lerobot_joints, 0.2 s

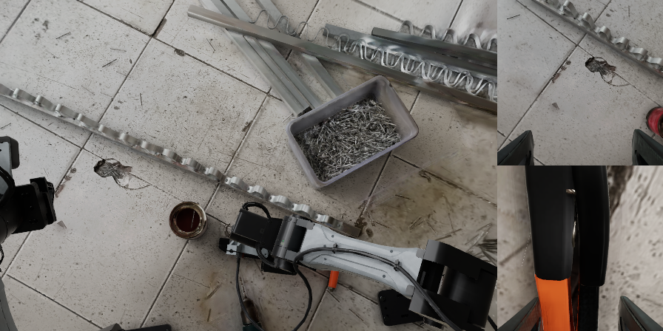R joints 62 104 64 -47 -2 -13, 149 -23 28, 0 6 -100, 97 -26 -1, 52. L joints 14 78 98 -84 6 11, 277 359 310, 46 0 -89, 2 -100 1, 66. Camera 109 42 1049, 21 -3 -98, -15 -99 0
{"right_j1.pos": 61.5, "right_j2.pos": 103.9, "right_j3.pos": 64.0, "right_j4.pos": -46.7, "right_j5.pos": -1.8, "right_j6.pos": -13.1, "right_grip.pos": 53, "left_j1.pos": 13.5, "left_j2.pos": 77.7, "left_j3.pos": 98.3, "left_j4.pos": -83.9, "left_j5.pos": 6.1, "left_j6.pos": 10.9, "left_grip.pos": 67}

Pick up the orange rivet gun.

{"right_j1.pos": 62.5, "right_j2.pos": 106.1, "right_j3.pos": 65.9, "right_j4.pos": -52.9, "right_j5.pos": 0.3, "right_j6.pos": -11.7, "right_grip.pos": 53, "left_j1.pos": 13.5, "left_j2.pos": 77.7, "left_j3.pos": 98.3, "left_j4.pos": -83.9, "left_j5.pos": 6.1, "left_j6.pos": 10.9, "left_grip.pos": 66}
